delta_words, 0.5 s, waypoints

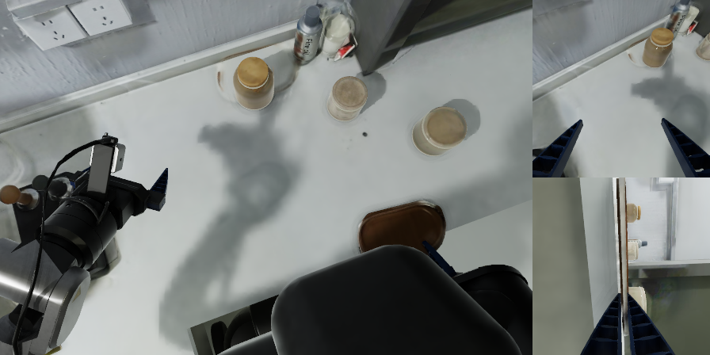R 370 913 32, -49 1 87, 0 -100 1, 6. L -237 703 169, 20 66 72, 97 0 -26, 97. Camera 919, 0 98 21, 100 0 0

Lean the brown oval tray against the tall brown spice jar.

R left 41 up 149 away 131 tipnear 1 close 6 L right 0 tipaway 0 open 1
